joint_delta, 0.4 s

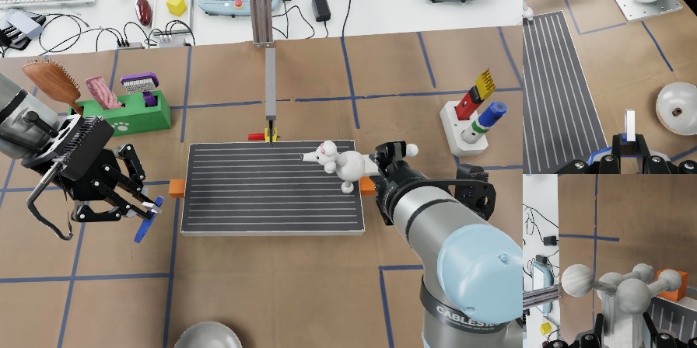R joints 98 -108 138 -165 -93 93, 448 -194 269, 69 4 -72, -72 -5 -69, 36. L joints -79 -83 -101 -110 64 127, 372 189 320, -29 -51 -81, -92 38 9, 18. Camera 203 -18 813, 41 4 -91, -2 -100 -6

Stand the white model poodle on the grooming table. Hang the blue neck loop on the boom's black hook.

R510507504479495509464 L407447529458241230482
